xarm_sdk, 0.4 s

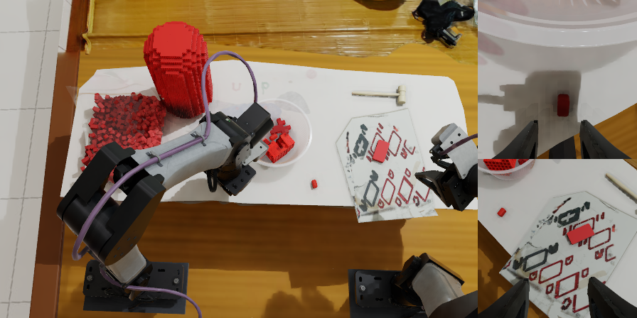R 210 -287 174, 44 47 -77, 72 -70 -1, 41. L 217 92 37, -1 2 -100, -65 -76 -1, 30. Camera -47 50 933, 33 2 -94, 4 -100 -1
right.set_servo_cartesian([210.2, -287.5, 174.2, -179.4, -39.9, 45.6])
right.set_gripper_position(394)
left.set_servo_cartesian([217.1, 92.3, 37.0, -179.5, 0.9, -40.8])
left.set_gripper_position(287)

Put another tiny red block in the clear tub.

right.set_servo_cartesian([210.0, -287.5, 174.1, -179.4, -39.8, 45.6])
left.set_servo_cartesian([221.6, 88.1, 14.6, -179.5, 0.8, -42.1])
left.set_gripper_position(293)
